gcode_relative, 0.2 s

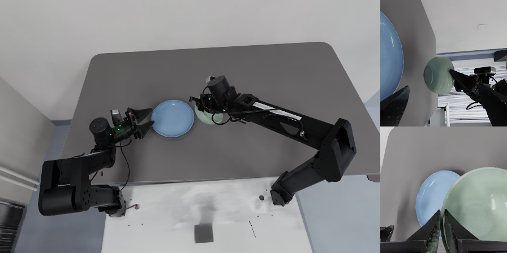R 336 -20 172, 54 49 -68, 5 -83 -56, 5. L 296 162 166, 53 -84 -6, -2 -9 100, 84. Camera -131 22 843, 48 -1 -88, -6 -100 -2

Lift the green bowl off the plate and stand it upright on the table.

T1 G91 G1 X-3.0 Y-2.2 Z-12.0 A-8.3 B-0.6 C0.5 S0.0
T2 G91 G1 X-2.9 Y7.3 Z3.6 A1.8 B-1.1 C1.1 S85.6
